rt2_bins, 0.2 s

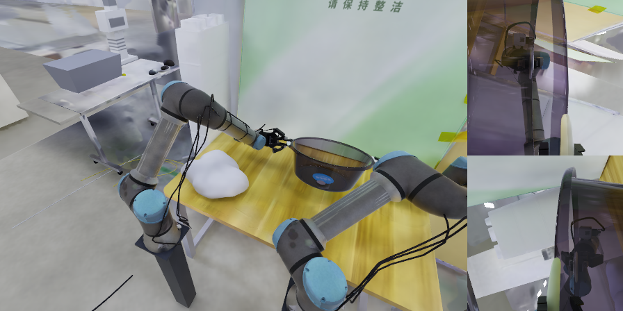R 636 -441 207, 7 98 17, -30 18 -94, 20. L 604 -52 210, -12 -97 21, 33 16 93, 20. Camera -330 -189 886, 69 33 -64, 43 -90 -1

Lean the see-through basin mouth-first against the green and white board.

0 133 131 131 127 142 126 254 135 131 131 127 141 127 255
